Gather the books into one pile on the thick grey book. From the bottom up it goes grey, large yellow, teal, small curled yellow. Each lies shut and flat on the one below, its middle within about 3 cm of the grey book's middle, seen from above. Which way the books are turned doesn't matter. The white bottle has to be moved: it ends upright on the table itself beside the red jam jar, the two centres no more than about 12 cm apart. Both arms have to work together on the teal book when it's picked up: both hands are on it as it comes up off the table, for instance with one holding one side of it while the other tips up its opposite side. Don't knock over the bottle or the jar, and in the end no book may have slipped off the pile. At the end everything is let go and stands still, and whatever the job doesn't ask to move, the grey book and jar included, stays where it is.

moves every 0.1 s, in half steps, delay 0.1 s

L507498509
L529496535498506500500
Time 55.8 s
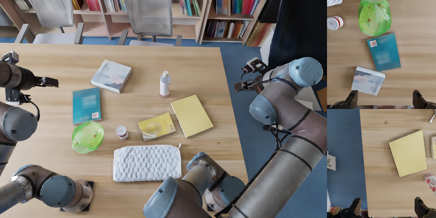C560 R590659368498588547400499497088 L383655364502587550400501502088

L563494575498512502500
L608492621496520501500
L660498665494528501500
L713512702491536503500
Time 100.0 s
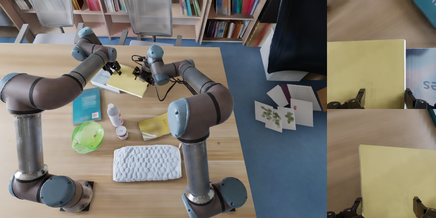C560 R467740436469594512412467533084 L425740451539591486415542531066

R458498524500490502500 L465500515498492498500
R455496525500490502500 L465502517498492498500
R460496520500492502500 L470502513498494498500
R458496522500492502500 L469502515500494500500
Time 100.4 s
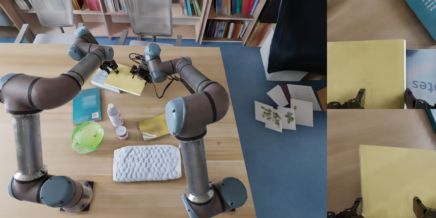C560 R463740439468594510411467530084 L420739453540591487414542528066

R458496522500494502500 L467502515500494500500
R456498523500494500500 L465502517500494500500
R454498523500492500500 L463502518500494500500
R458498520500494500500 L469502515
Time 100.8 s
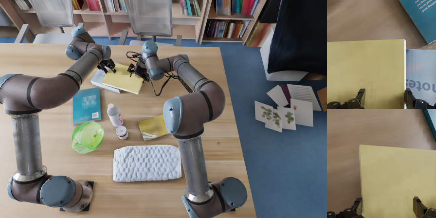C560 R458740442468594509410467528084 L416739455540591488413542526066

R458498520502494500500 L469502515
R456498519 L469502517498496498500
R454496521502494502500 L467502519
R452496523 L465502519
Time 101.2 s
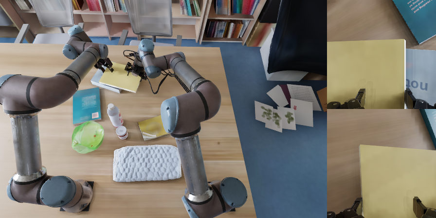C560 R454740445468594509409467526084 L411739457540591489412541524066

R459496518 L471502518498496498500
R457496517 L469502517
R457496517 L469502519
R452498519 L466502521
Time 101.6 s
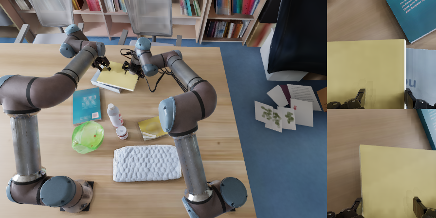C560 R449740447468594509409466524084 L407739459540591489412542523066

R452498521 L464502521
R457498517 L471502520
R457498517 L471502520
R457498515 L471504518
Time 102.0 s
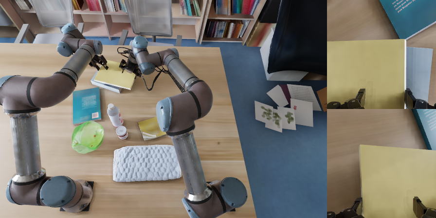C560 R445740450467594509409466524084 L402739462541591489412542522066

R457498515 L471504518
R459498516 L473504518
R461498514 L475504518
R464498512 L477504517
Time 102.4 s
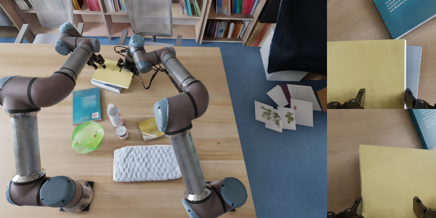C560 R441740452467594509409466524084 L398739464541591490412542522066

R468500509 L482508513
R470504507 L484510512
R475506506 L488512510
R477508504 L491514509
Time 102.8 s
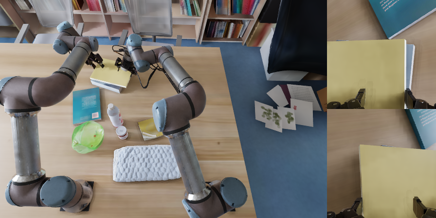C560 R437740454467594509409466524084 L395740466541591489412542522066

R479508505 L493514507
R479508503 L493514507
R481508503 L495514505
R481508503 L495512505
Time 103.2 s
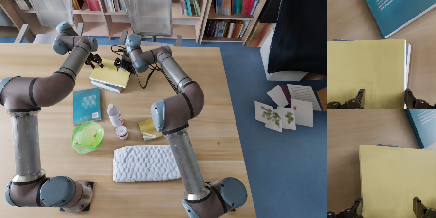C560 R436742455467594509409466524084 L393741466541591489412542522066

R484506501 L497512506
R484506501 L497510504
R486504502 L499510504
R486504500 L499510504
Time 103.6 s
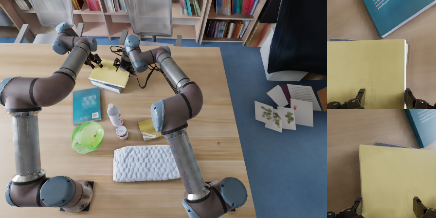C560 R434743456467594509409466524084 L392742467541591490412542522066

R488504500 L501510504
R488502500 L501508504
R488502498 L502508502
R490502498 L504508501
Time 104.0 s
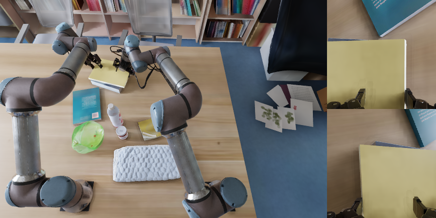C560 R434743456467594509409466524084 L391743468541591489412542522066

R490502498 L504508501
R492504497 L506510501
R492502497 L506508501
R492504497 L506510501
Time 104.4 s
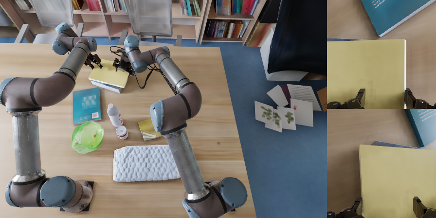C560 R433744456467594509409466524084 L391744468541591489412542522066

R492504497 L506510501
R492504497 L506510499
R492504497 L506510499
R492504497 L506510499
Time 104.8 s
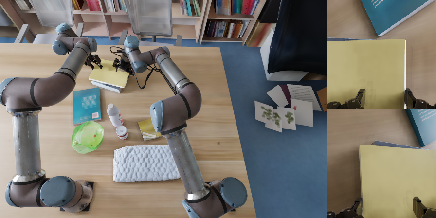C560 R433744456467594509409466524084 L391744468541591489412542522066

R492502497 L506508499
R492502497 L506508499
R492500497 L506506499
R494500497 L506506499
R494500497 L506504499
R494500497 L506504499
R494498497 L506504499
R492498497 L506504499
R492498497 L506504499
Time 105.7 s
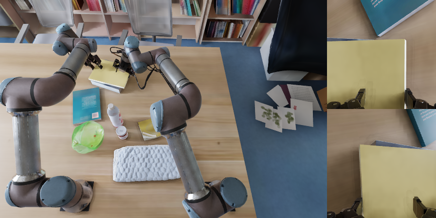C560 R433745456467594509409466524084 L390745468541591489412542522066

R494502497 L504506501
R496506499 L502510500
R500506498 L498510500
R504506499 L494508501
R511502498 L489504502
R517498497 L483500505
R519482497 L481496505
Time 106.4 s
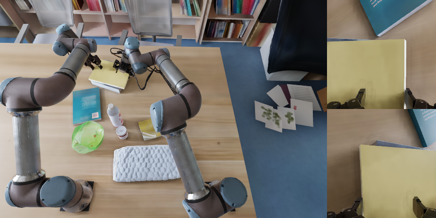C560 R433747456467594509409466524083 L390745468541591489412542522066

R521470497 L481492505
R519462497 L483490503
R517456497 L487488504
R515452496 L489486502
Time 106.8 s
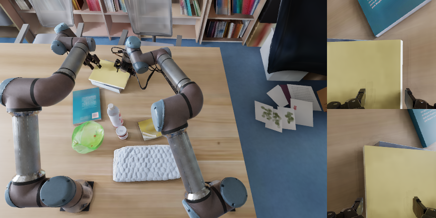C560 R435744455467594509409466524083 L389744468541591489412543522066

R513450496 L489484502
R512448498 L491484503
R511450498 L492484501
R510450500 L494484501
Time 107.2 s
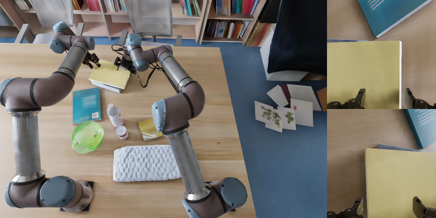C560 R437739455467594509409466524083 L388742468541590489412543522066

R508454499 L494484501
R508456499 L494484501
R508460499 L493484503
R508464499 L493484503
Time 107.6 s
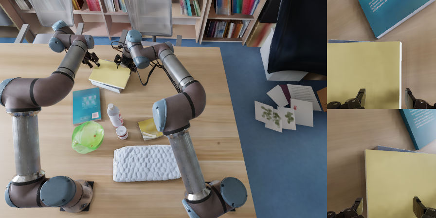C560 R437734455467594509409466524083 L387741468541590489412543522066

R506466499 L493484503
R506470499 L494486501
R506472501 L496488501
R506474501 L496488501
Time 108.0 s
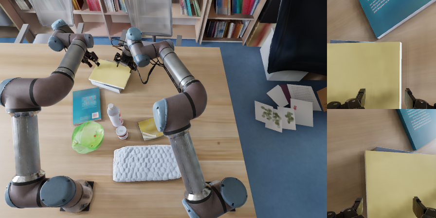C560 R438731455467594509409466524083 L387739468541590489412543522066

R506478501 L496490501
R506478501500498500472 L496490501502500500489
R504480501500498500472 L496490501502500500489
R504480501500498500472 L496492501502500500489
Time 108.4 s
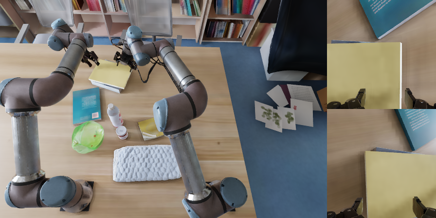C560 R438728455467594508409466524083 L387738468541590489412543522066

R504482499 L496494501
R504484499500500500483 L496494501500500500494
R504484499 L496494501
R504484501 L496494501
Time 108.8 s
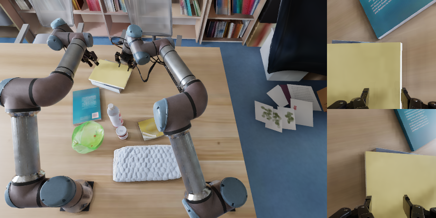C560 R438727454467594508409466523055 L387737468541591489412543522055

R504486501 L496494501
R504486501 L496496501
R504486501 L496498501
R506486501
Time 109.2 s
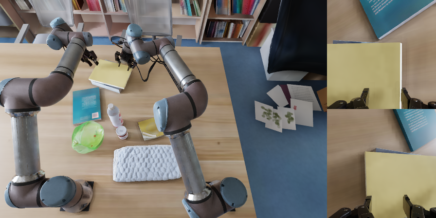C560 R438726454467594508409466523055 L387736469541591489412543522055

R506486501 L498500502
R506486501 L498500500
R504484501
R504486501 L498500500
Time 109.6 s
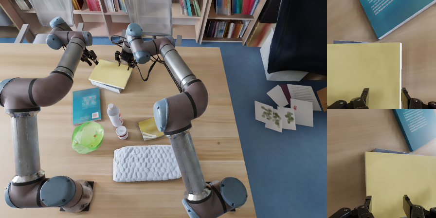C560 R439725454467594508409466523055 L386736469541591489412543522055

R504488501
R504490501
R504492501
R504492501
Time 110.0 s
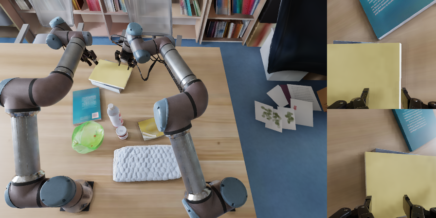C560 R439724454467594508409466523055 L386736469541590489412543522055

R502494500
hold
hold
hold
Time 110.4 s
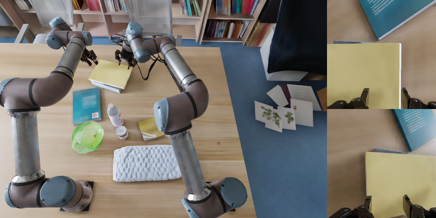C560 R439723455467594508409466523055 L386736469541590489412543522055

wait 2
L498500498
L490502488500496500500
L478502474500492498500
L463500456500486498500
L448496435503480496500
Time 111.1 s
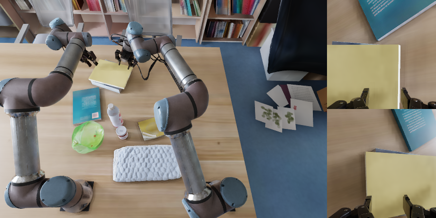C560 R439723455467594508409466523055 L385737467541590489412543521055

L435498413501474496500
L426502389501470496500
L422506364501466494500
L424510342501464494500
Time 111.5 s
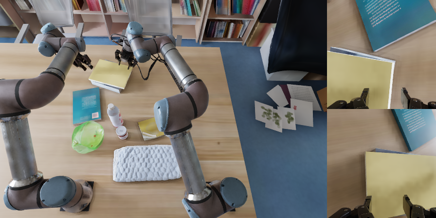C560 R439723455467594508409466523055 L379737460543590493411544514055

L427514322501462494500
L433518307501462494500
L443520297501462494500
L454522292501462494500
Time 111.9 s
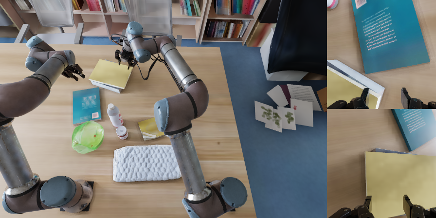C560 R439723455467594508409466523055 L369739438546589500411546499055

L466524296501464494500
L476524308501468494500
L485522327501472494500
L490520357501478494500
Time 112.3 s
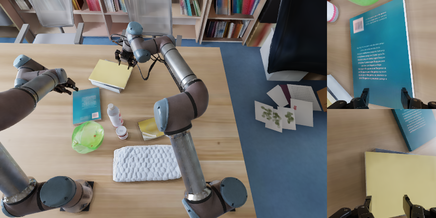C560 R439723455467594508409466523055 L364742413548588508413548486055

L495514394501484496500
L497508431500490498500
L498504461500494498500
L499500480
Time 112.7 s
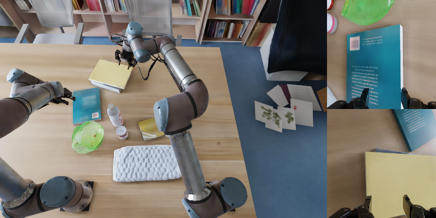C560 R439723455467594508409466523055 L363744399548587511416550480055

L499498492
L501496496
hold
hold
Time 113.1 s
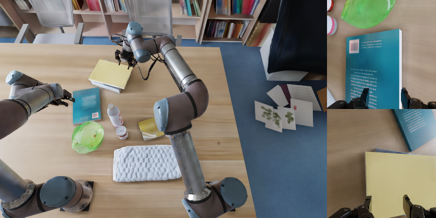C560 R439723455467594508409466523055 L363744397549587512416550479055

hold
hold
hold
R472514475500492502500
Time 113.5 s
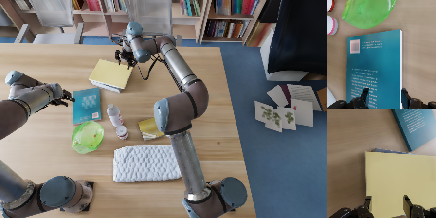C560 R439723454467594508409466523055 L363744397549586512416550479055

R400548413498470510500
R319588325499442518500
R332580336499446518500
R293602271500430524500
R346572320501448520500
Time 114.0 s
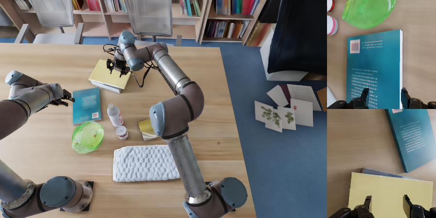C560 R426730443462593503408462511055 L363744397549586512416550479055

R340578286500440522500
R386556338501456518500
R402548351501460516500
R435530397500474510500
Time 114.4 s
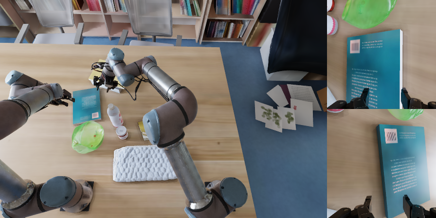C560 R405741417454589492412454487055 L363744397549586512416550479055

R460516433501484508500
R478506462501490504500
R489500482
R493496491
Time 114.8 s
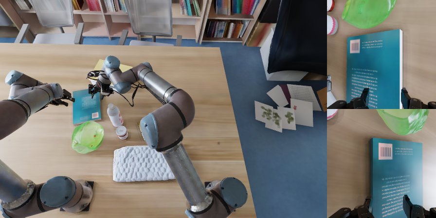C560 R399745407452587488415451480055 L363744397549587512416550479055

R496494497
R498494498
R498496500
hold
